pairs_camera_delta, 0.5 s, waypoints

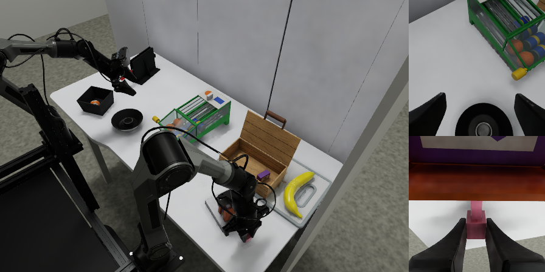R 123 288 822, 10 81 58, 88 -35 33, 20. L -272 -192 1069, 63 47 62, 14 72 -68, 80. Camera 836, 0 -69 -73

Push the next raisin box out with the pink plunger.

R: position x=-16 y=-23 z=+20 rotation rx=-0.1 ry=+0.2 rz=+0.5 grip=-7 | L: position x=+0 y=+1 z=+1 rotation rx=-0.1 ry=+0.0 rz=+0.1 grip=+1
